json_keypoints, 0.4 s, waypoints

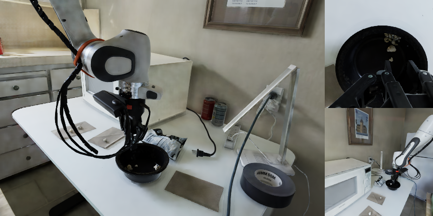R 438 -77 108, -1 0 -100, 15 99 0, 30. Camera 60 -517 471, 71 60 -37, 67 -74 8
{"arm": {"points": [438.8, -77.7, 227.9, 434.0, -102.0, 107.9, 441.5, -52.8, 108.0]}}

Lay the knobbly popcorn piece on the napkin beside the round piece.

{"arm": {"points": [436.6, -76.8, 141.7, 432.3, -101.5, 21.8, 439.8, -52.7, 21.6]}}
